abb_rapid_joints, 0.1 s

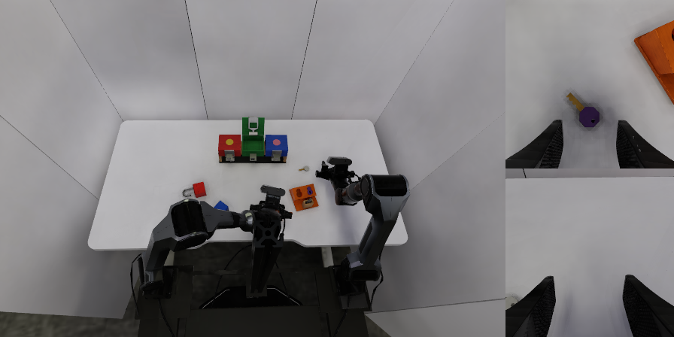R joints -4 114 -32 2 -49 -2, 424 -311 67, 88 -1 -48, -1 -100 0, 52. L joints -73 116 -69 53 40 -98, 238 -65 70, 54 -13 -83, -23 -97 0, 40. Camera -140 27 1003, 50 -2 -86, -1 -100 2
T_ROB_R: MoveAbsJ [-4.1,113.6,-31.8,2.0,-49.2,-2.1], vmax, fine, tool0;
T_ROB_R: g_MoveTo 51.6;
T_ROB_L: MoveAbsJ [-72.6,115.6,-68.5,52.6,40.1,-97.7], vmax, fine, tool0;
T_ROB_L: g_MoveTo 40.3;

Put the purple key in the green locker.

T_ROB_R: g_MoveTo 51.9;
T_ROB_L: MoveAbsJ [-72.1,116.7,-68.3,54.0,38.8,-99.0], vmax, fine, tool0;
T_ROB_L: g_MoveTo 39.9;
